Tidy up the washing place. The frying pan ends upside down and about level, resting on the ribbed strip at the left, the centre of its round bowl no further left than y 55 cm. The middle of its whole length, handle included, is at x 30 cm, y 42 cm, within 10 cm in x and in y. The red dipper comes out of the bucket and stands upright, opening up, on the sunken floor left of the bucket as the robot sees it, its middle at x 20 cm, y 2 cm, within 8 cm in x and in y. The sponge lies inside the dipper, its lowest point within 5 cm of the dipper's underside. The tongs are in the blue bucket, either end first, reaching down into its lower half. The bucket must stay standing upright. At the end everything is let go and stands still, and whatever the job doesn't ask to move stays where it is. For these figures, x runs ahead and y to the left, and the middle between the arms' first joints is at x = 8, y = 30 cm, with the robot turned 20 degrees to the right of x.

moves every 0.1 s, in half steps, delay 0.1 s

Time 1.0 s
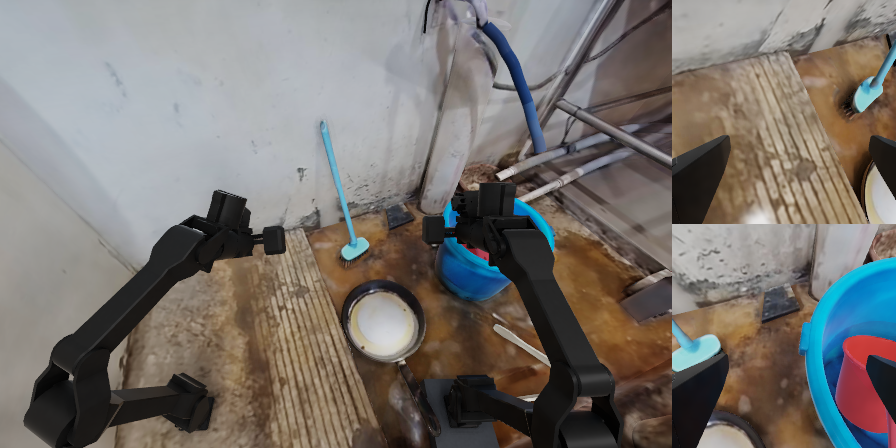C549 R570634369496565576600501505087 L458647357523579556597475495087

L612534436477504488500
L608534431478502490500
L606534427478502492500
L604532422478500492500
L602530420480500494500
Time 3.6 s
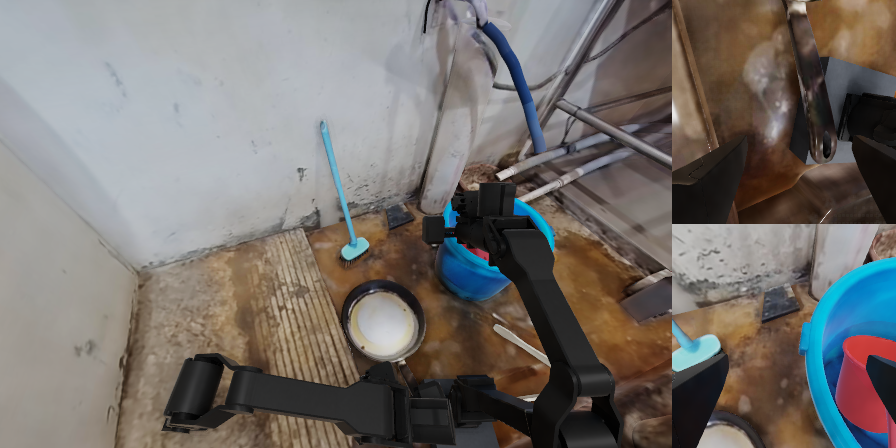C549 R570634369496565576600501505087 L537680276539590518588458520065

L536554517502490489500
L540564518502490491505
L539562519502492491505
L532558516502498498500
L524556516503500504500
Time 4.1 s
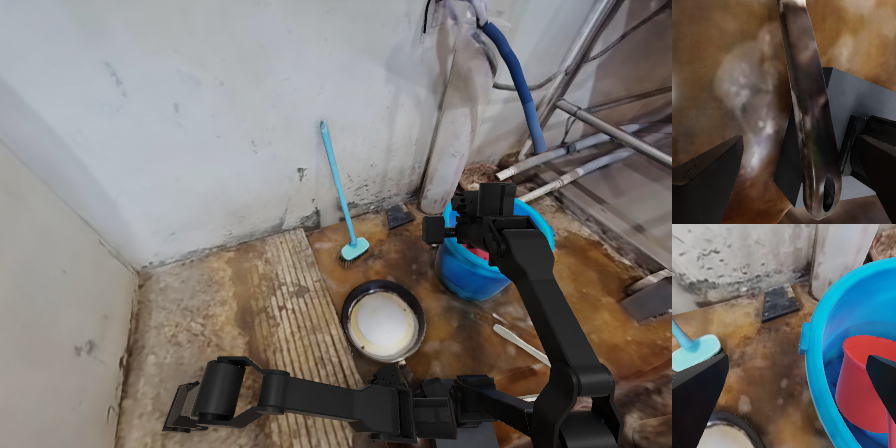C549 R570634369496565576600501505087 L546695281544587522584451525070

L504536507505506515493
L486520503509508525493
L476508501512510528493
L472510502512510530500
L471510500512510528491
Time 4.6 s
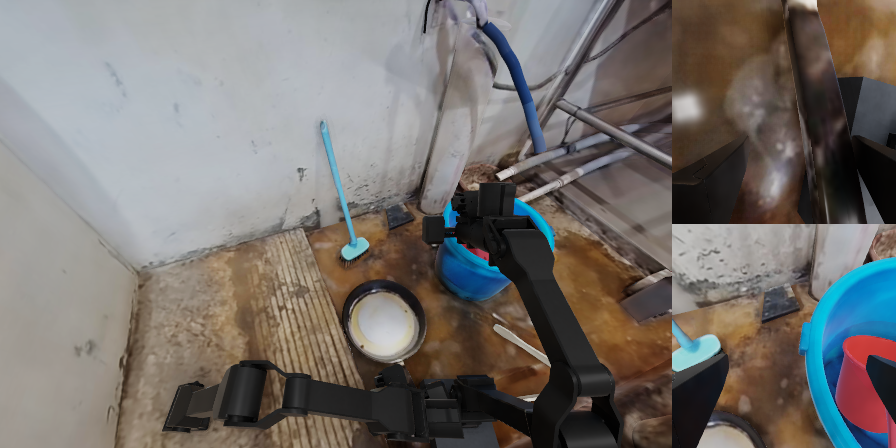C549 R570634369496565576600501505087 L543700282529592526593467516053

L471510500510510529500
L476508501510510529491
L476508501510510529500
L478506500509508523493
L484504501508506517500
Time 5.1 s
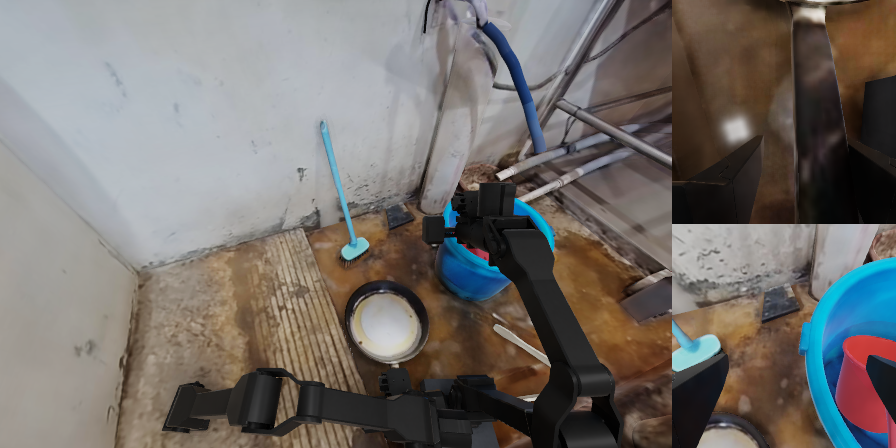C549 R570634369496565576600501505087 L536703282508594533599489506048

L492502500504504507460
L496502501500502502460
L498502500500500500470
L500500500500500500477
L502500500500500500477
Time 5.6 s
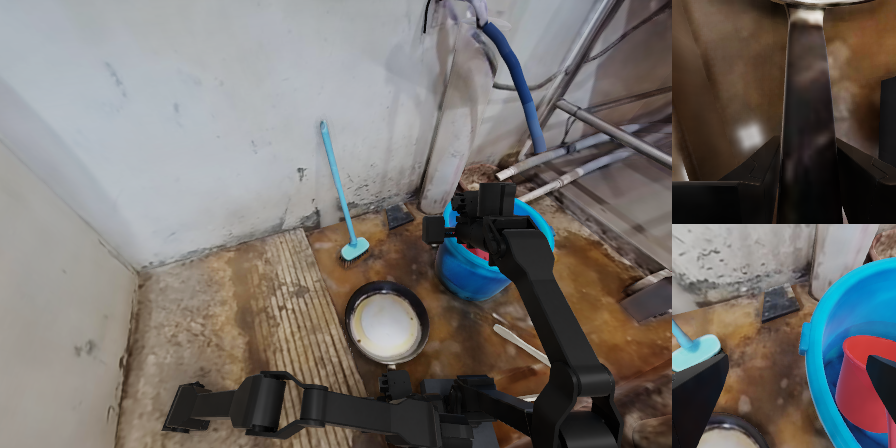C549 R570634369496565576600501505087 L535703282506594534600493504024

L502500500500500500477
hold
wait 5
L498488500
L498476500
L496446501
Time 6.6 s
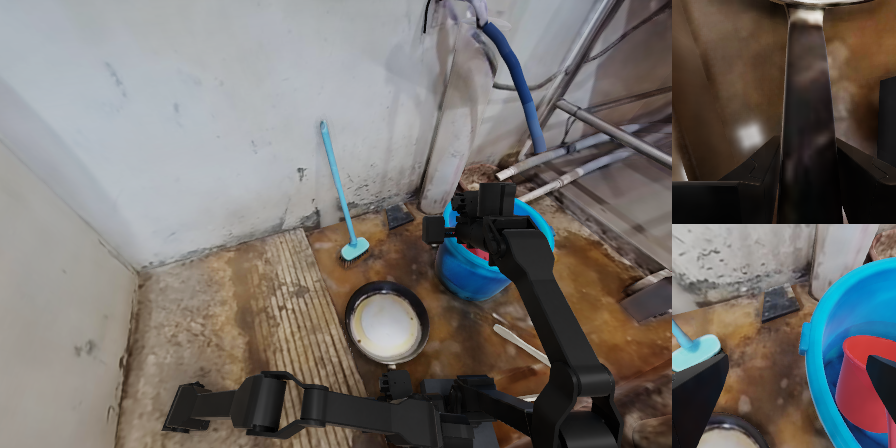C549 R570634369496565576600501505087 L535702282506594534600492504024

L493422504500500498490
R491498496501502506500 L487400505499500496490
R482494489503506514500 L481390506501498494490
R463488477504510530500 L477390515498494490490
R448484468505514544500 L476388521493490485490
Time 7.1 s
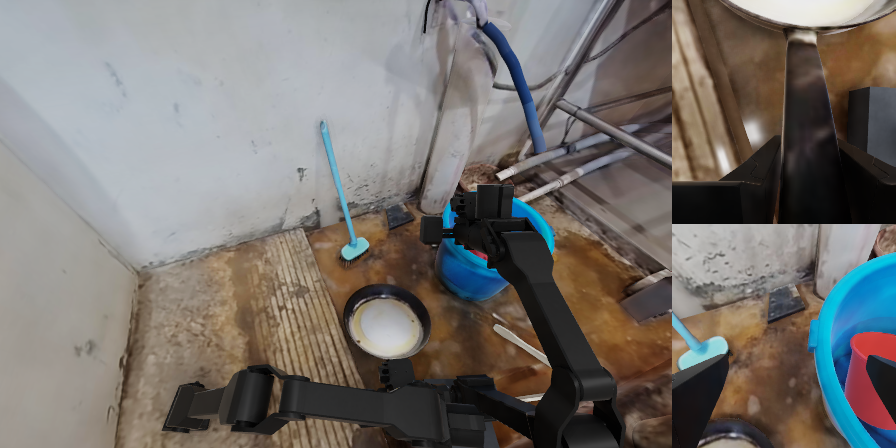C549 R566633366493563577599511501087 L532678283508594533599490505023

R433480450503520563492 L480384543486480470490
R422478438499522574492 L481380557477472458490
R422480430494522581500 L488388572470466443490
R428482427491520584500 L494392579468462433490
R438484425485518585491 L494402579467464429490
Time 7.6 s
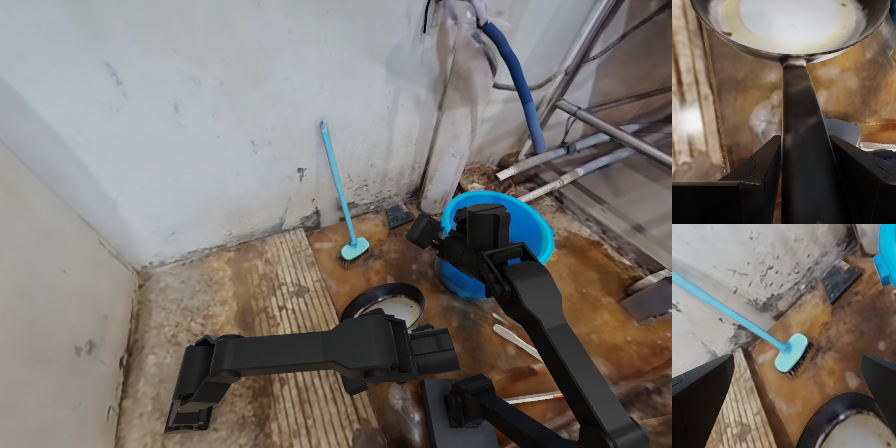C549 R548629351471554579573566482078 L529651298538590520584457534024

R442486424480516584493 L493404577470468424490
R448490423474514583495 L482408573474474424490
R453492422470510582500 L474408571478478423490
R464492426467508576494 L465418556484486432490
R467494427464506575500 L460428543490490443490
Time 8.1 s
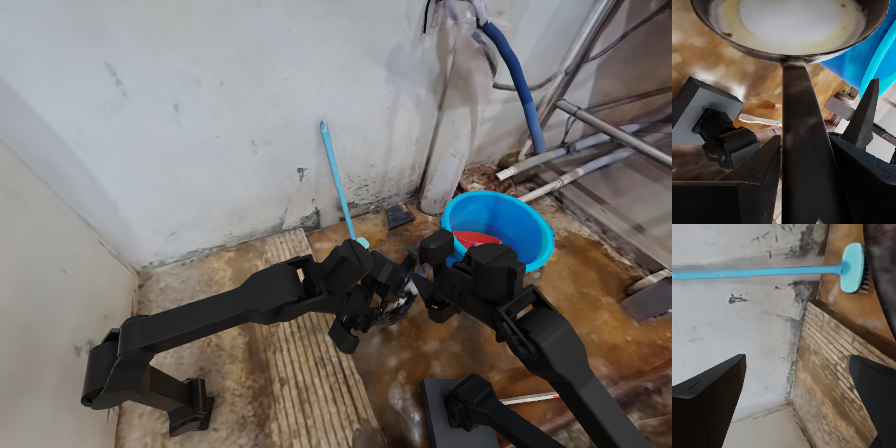C549 R535626332447541574511590458066 L524630317581555518534429562024

R475498440466504562500 L468450521496496460490
R481500449469500549500 L476464513499498474490
R492500469480500533500 L488480502500500488490
R494498479486500521500 L494488501
R498498490494500509500 L498490498
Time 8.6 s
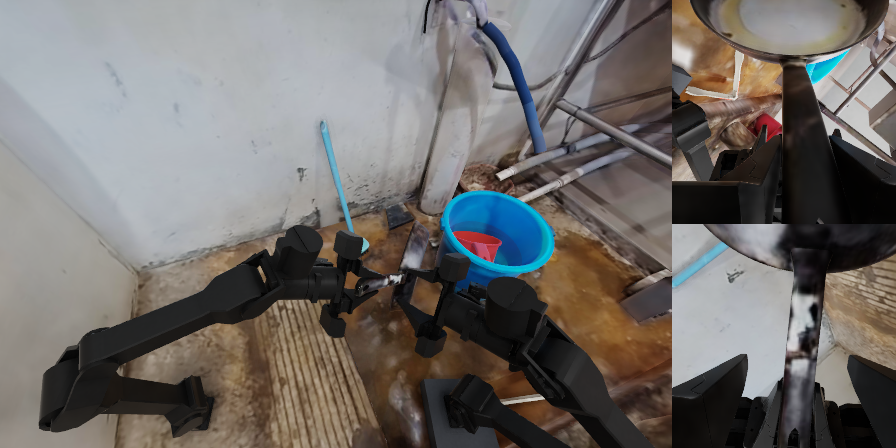C549 R531625321433533567477576440063 L520624320590540519519426565024

R499498496 L498490498
L500490498
L500490500
L500492500
L500496500
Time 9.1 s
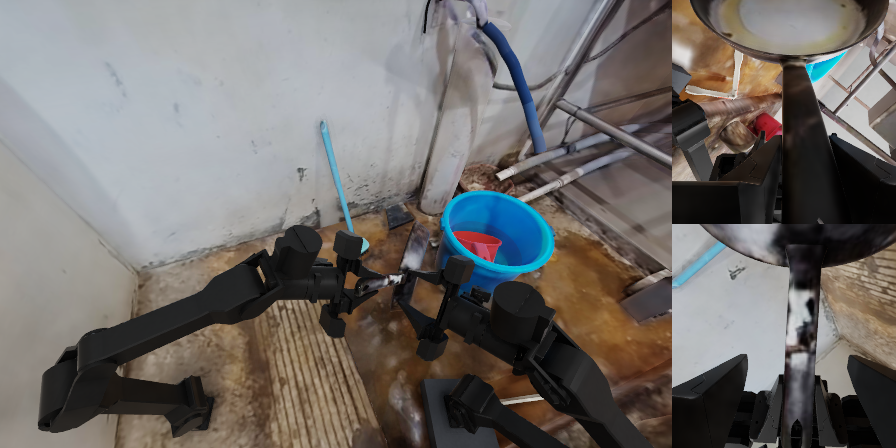C549 R531625320433532567475575439063 L520623320590539519518426564024

hold
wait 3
R501504504497504496500
R502508508496508493500
R504518520491516484493
R506526527487520476493
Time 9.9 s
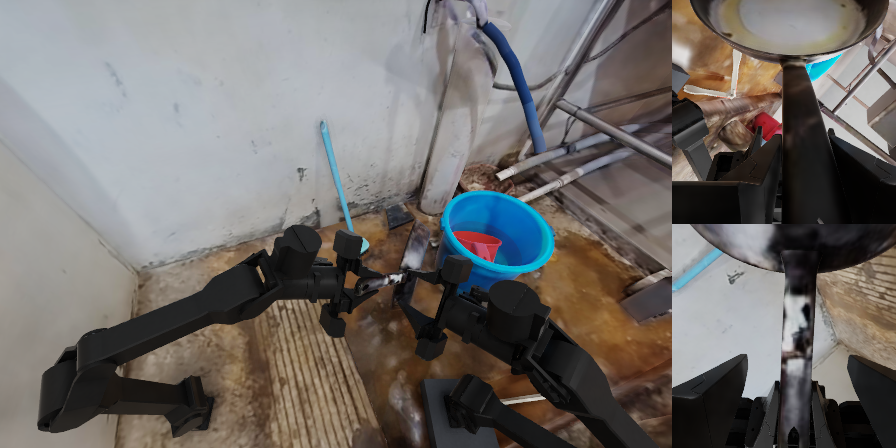C549 R531626321438537569477575438058 L520622320590538519518426564024

R499528533489518478495
R491528535492514483500
R485526536496508493495
R480522533
R483520528
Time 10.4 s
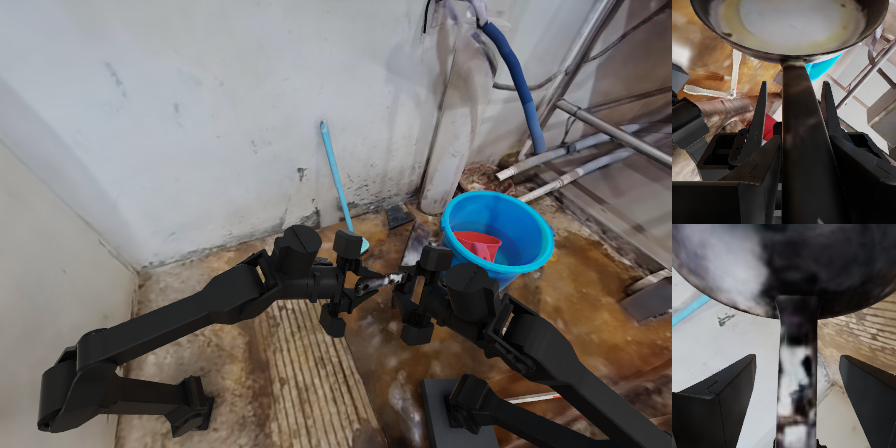C549 R528634331451550572479573435046 L520622320590538519518426564024

R488514519
R496506509500500498460
R498502502500500498460
R498498500500500500466
R500502500500500500481
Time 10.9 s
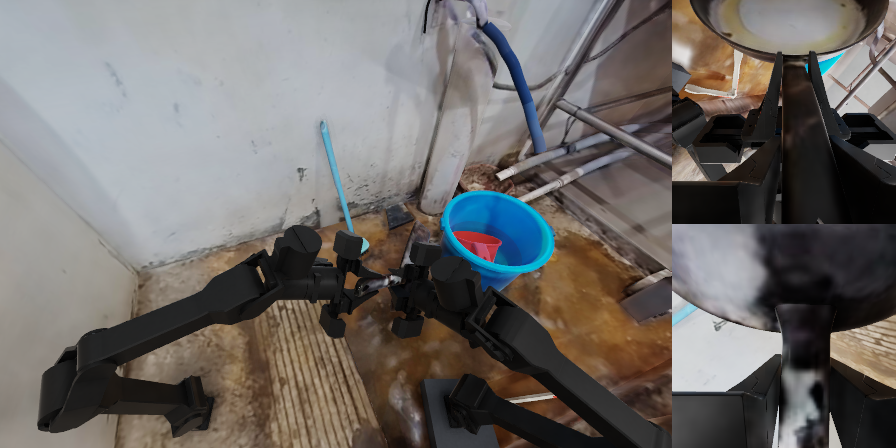C549 R527636333451550572479573435020 L520623320590539519518426564024

R500502500500500500482
R500502500500500500482
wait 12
L500500500500500500527
L500498498500500498527
L500500500500500498525
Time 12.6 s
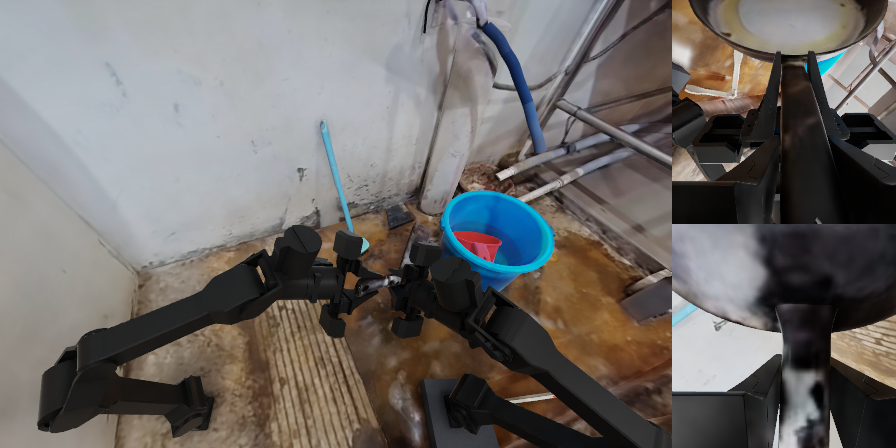C549 R527637333451551571480572434020 L520620320591536520516424563046

L500508500
R500492502 L500514500
R500494502 L500506500
R500496502 L502504498
L502504498
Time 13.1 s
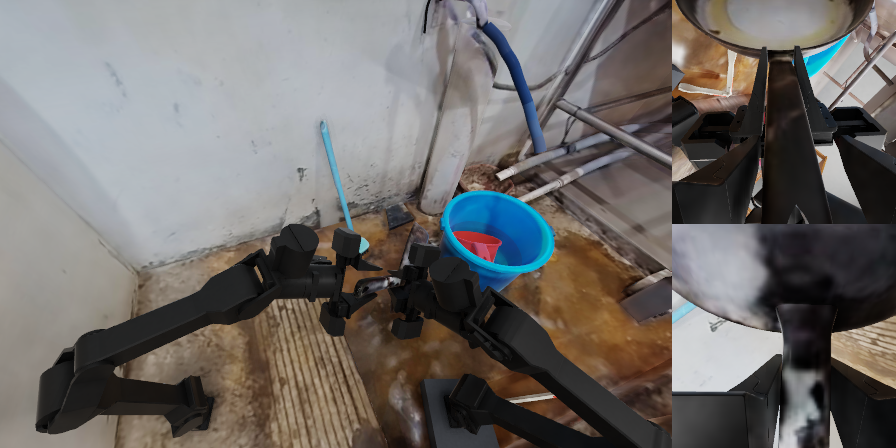C549 R527637333451551571480573434020 L519621320591536519517424563049

hold
hold
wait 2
L488500502502500502500
L477498507505498503500
L452498514509498506513
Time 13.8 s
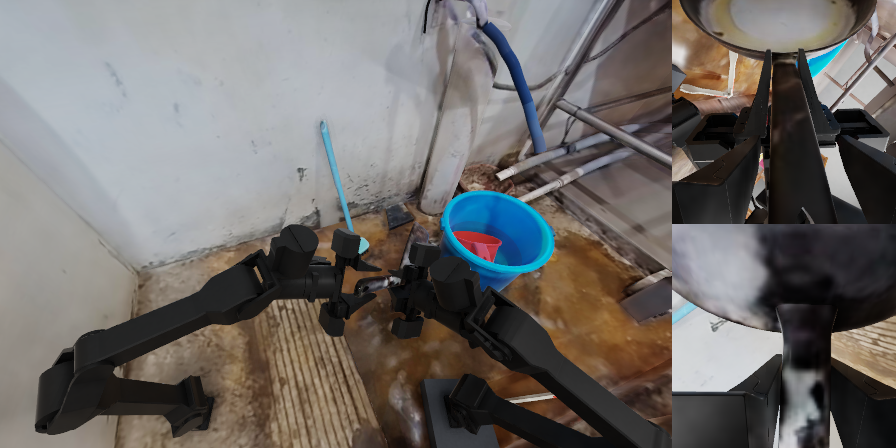C549 R527637333451551571480573434020 L517621321590537521517424563049

L433498520514498507513
L421488553513486505508
L418480580511472502500
R494498501501496496490 L414470599506460499500
R486496503504492491490 L413468605504456497500
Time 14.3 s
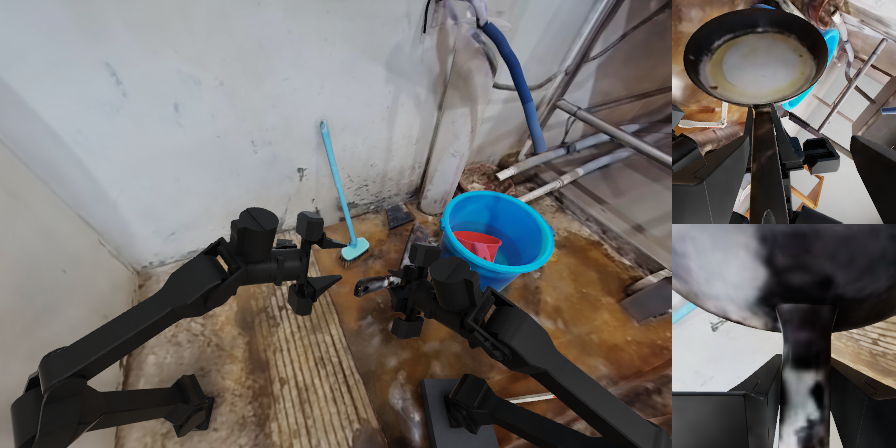C549 R526637333451551571481573434020 L499618335584538538510419558063

R470490504510480478490 L409464602504454497500
R458488506516472468490 L403464595505454497500
R441484510522462459490 L395466585505454497500
R429486510525454452490 L390466580504454497500
R418488509528450449490 L381464569504452497500
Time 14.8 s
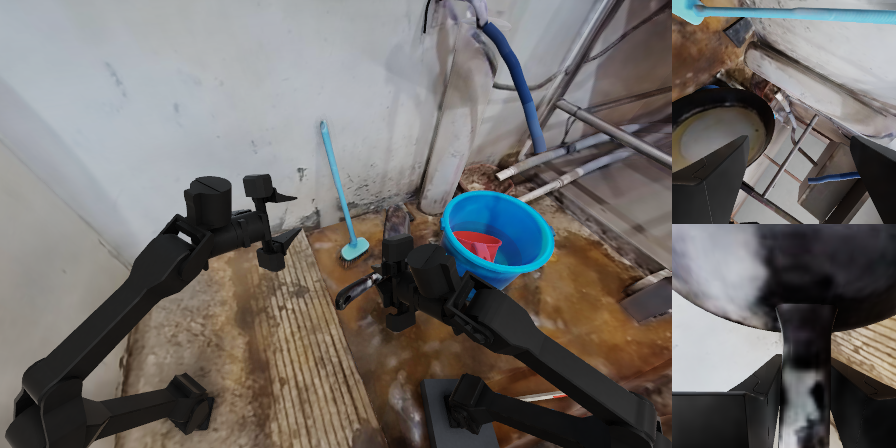C549 R514634335448556564521581445020 L473609359563534570485417554063

R416494507530448449490 L378464562505452497500
R411502504531448451490 L373466550505454497500
R411502502531446453490 L370464543505454497500
R407510496531446453490 L366464531505452497500
R407512494532444455490 L366464523505452497500
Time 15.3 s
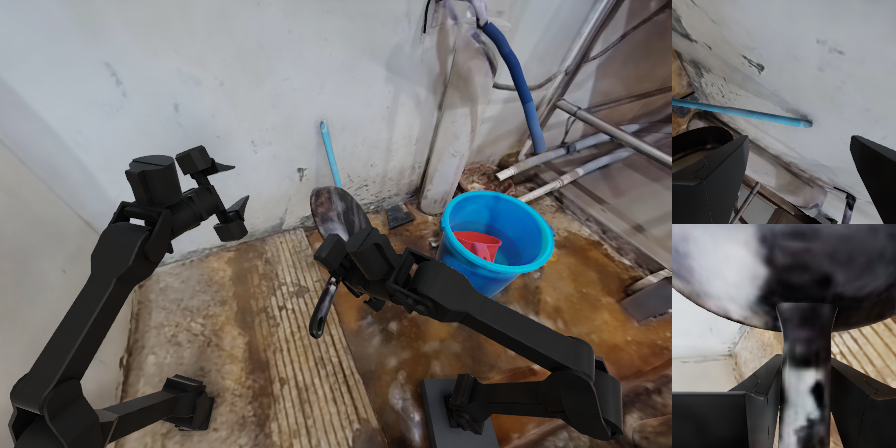C549 R492635336445564554571570489019 L441600372530529591463416539063

R405520487532444455490 L364466511505452497500
R405524485532444457490 L364466501505452497500
R404532479532442459490 L367466490506454499500
R407534476533442461490 L372464481506454499500
R410542469535440462490 L391472477504462499500
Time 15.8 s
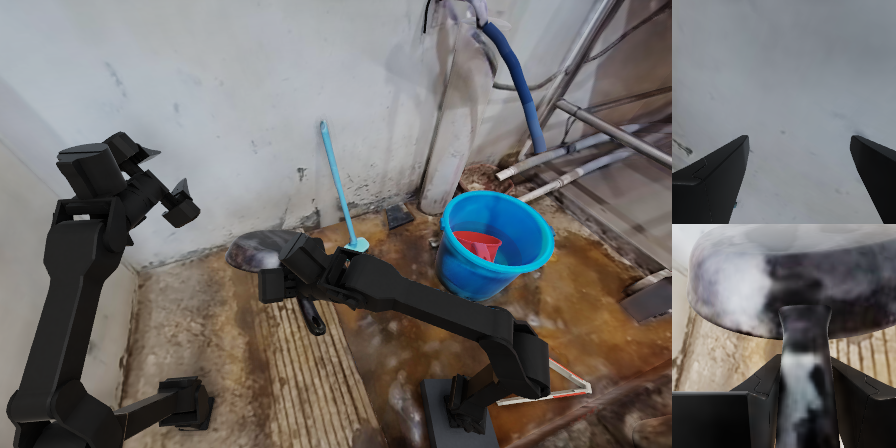C549 R469643332446572544582535545019 L407592372491524597450415517063

R413550463533440463490 L414476477504468499500
R432566455528446466490 L445486483502480500500
R449576449524450469490 L465490487502488500500
R493580455514470479490 L483496495500494500500
R527578462503488487490 L496498499
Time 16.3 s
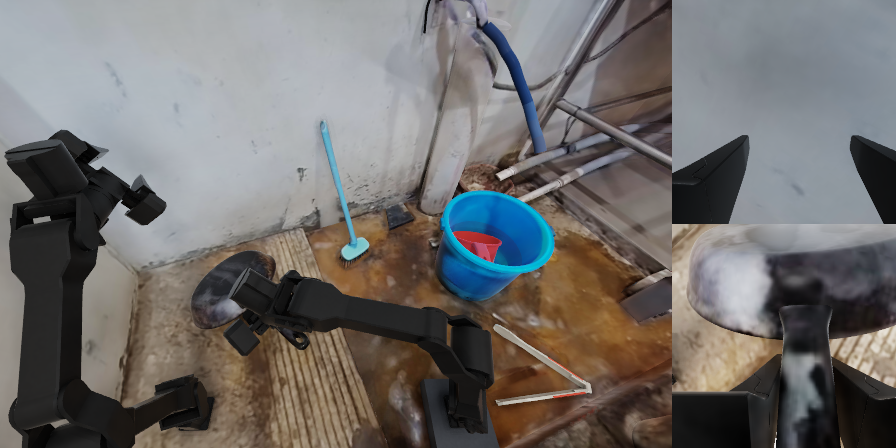C549 R454661320449579535556500583019 L393588368474522594448415506063

R541574471496498493490
R536568476
R531564479495502497490
R527564480
R529570482494500493490
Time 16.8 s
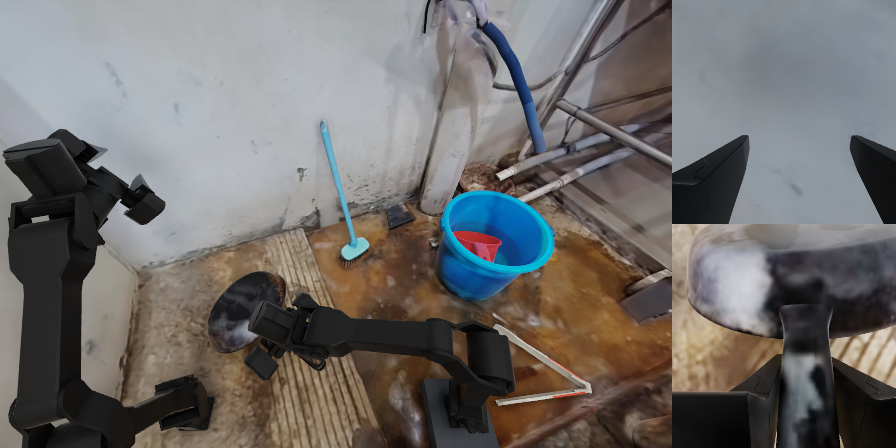C549 R463676315451580534558500582018 L393588368475523594448415506063

R527572482496500493490
R520560488497500495490
R516552491497500495490
R511544492
R511544492497500496490
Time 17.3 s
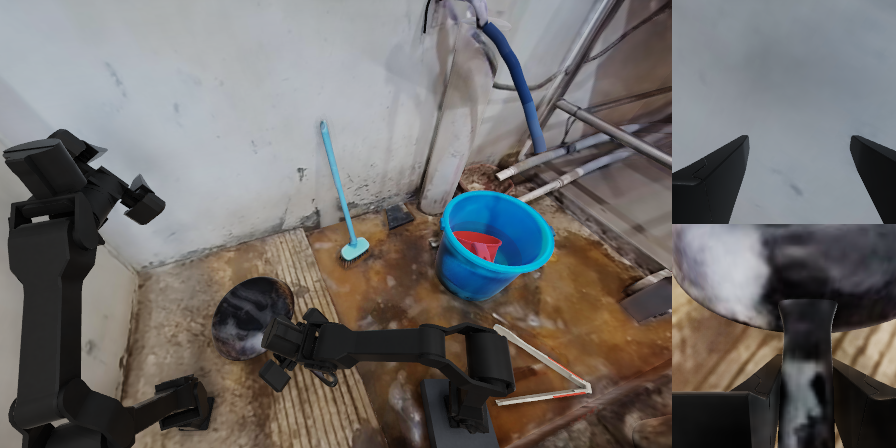C549 R467689313454583533558499581018 L393588368475523594448415507063

R509536492495500495490
R509528492
R505516493
R505510495
R503506495
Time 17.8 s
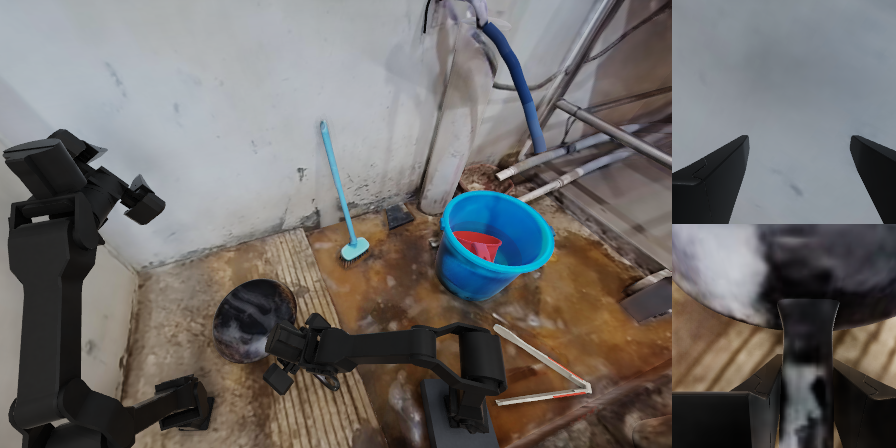C549 R468694313456583533558499581018 L393588368475523594448415507063

R503506495
R503506495
R503506495
R501502496
R502502498
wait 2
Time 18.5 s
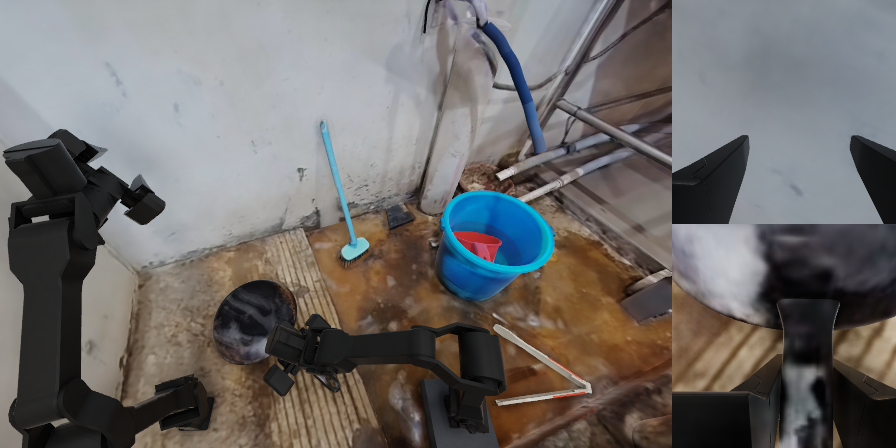C549 R469695312456584532558500581018 L393588368475523594448415507063

hold
R500500500500500500527
R500500500500500500527
R500500500500500500524
hold
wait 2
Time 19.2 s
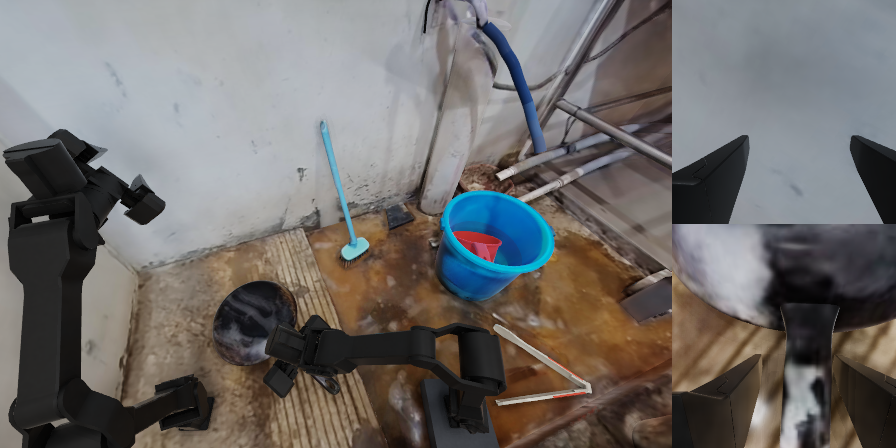C549 R469695311456584531557500582045 L393588368475523594448415507063

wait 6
R504490497
R509482494
R518458488500500500506
R527440482500500500506
R538412494500504500511
R544398507500508500507
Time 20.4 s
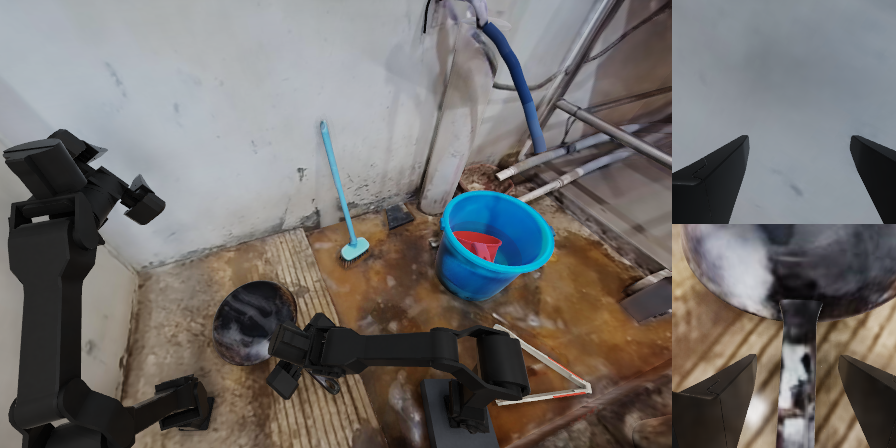C549 R474683309456584531557500582054 L393588368475523594448415507063

R556400544500516502500
R563412571500522502500
R575422587502528500500
R578426584500528500500
R585430579500528502500
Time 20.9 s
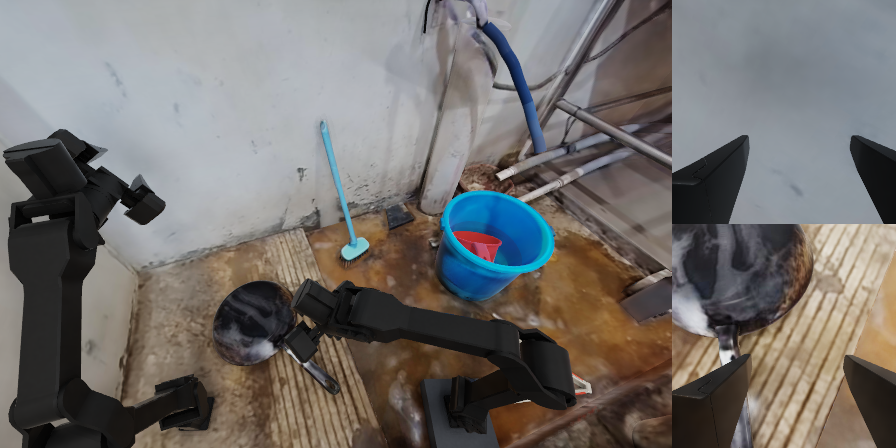C549 R490661325463584540573500569058 L393588368475523594448415507063

R592430573500528502500
R599434566500528500500
R604436558500530500500
R611442555500532498500
R614448550498532498500
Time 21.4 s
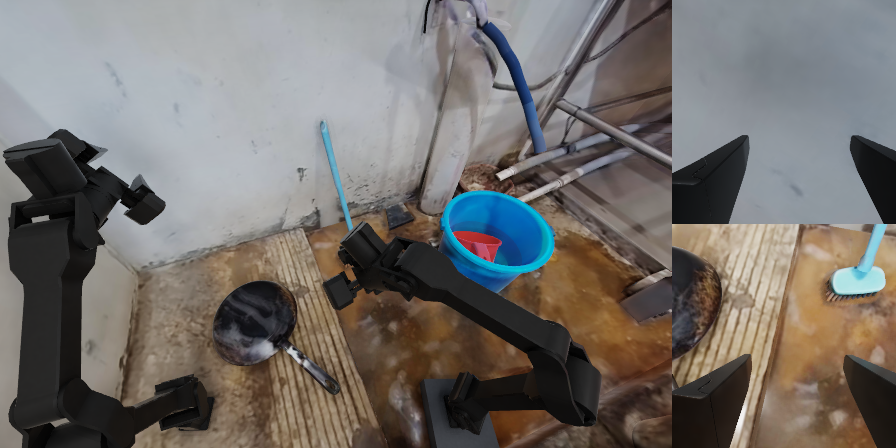C549 R515644342474583548588500548058 L393588368475523594448415507063

R619454545498534498500
R623458542495534497500
R626466540493536497500
R628470537493538497500
R630480535491538498500
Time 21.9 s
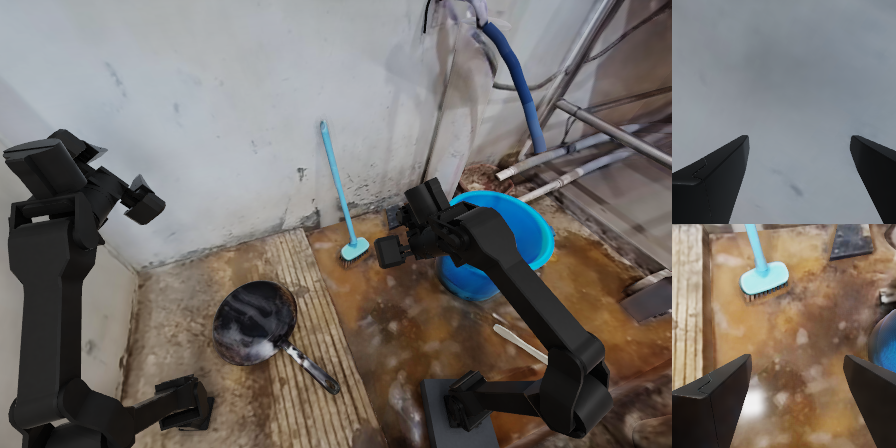C549 R547634353491586550598500518058 L393588368475523594448415507063

R629484533489538498500
R632490528490538500500
R633494522488538500500
R631500510488536502500
R627500503491534504500
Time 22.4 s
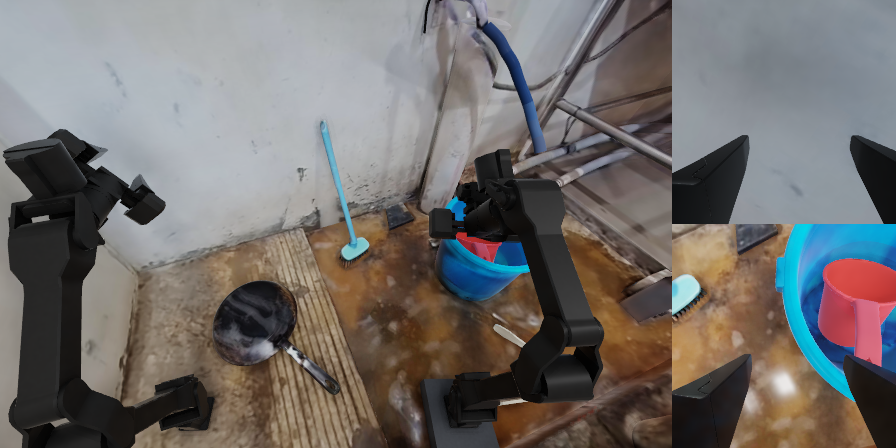C549 R580632358508591542599499485058 L393588368475523594448415507063

R605500495493528504500
R586500491493522504500
R554500493495514503500
R536500495498510502500
R514500497
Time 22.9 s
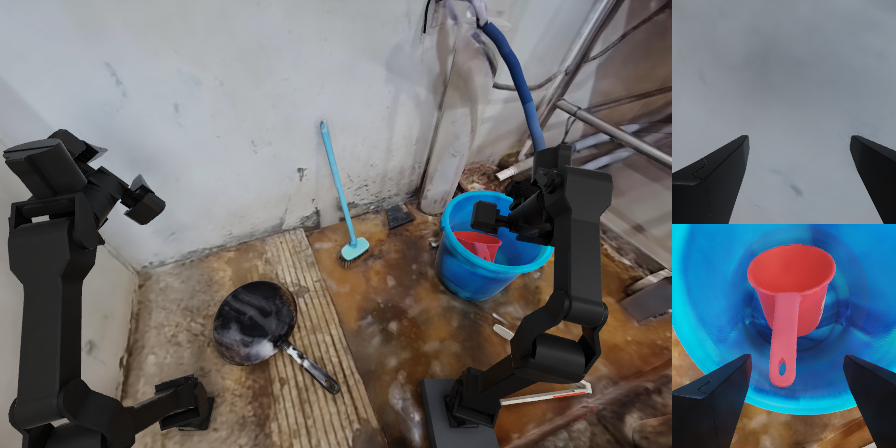C549 R599632357512593535595500468058 L393588368475523594448415507063

R505500497
hold
hold
hold
R497508507498500500500
R498518511494502501500
